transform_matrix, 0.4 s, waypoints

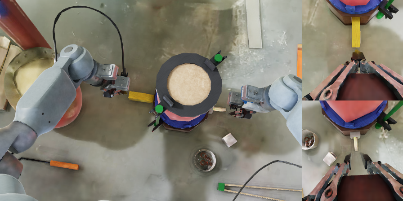R 432 -192 50, -1 31 -95, 100 3 0, 30. L 422 189 48, 1 -41 -91, -100 -3 0, 0. Camera 133 39 1247, 23 4 -97, 18 -98 0
right matrix: -0.025 1.000 -0.012 0.432 0.950 0.028 0.313 -0.192 0.313 -0.004 -0.950 0.050; gripper: 0.030
left matrix: 0.026 -1.000 0.011 0.422 -0.910 -0.029 -0.413 0.189 0.413 0.001 -0.911 0.048; gripper: 0.000

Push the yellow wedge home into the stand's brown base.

right matrix: -0.018 1.000 -0.005 0.432 0.947 0.019 0.320 -0.194 0.320 0.001 -0.948 0.048
left matrix: 0.025 -1.000 0.010 0.422 -0.908 -0.027 -0.418 0.189 0.418 0.002 -0.908 0.042
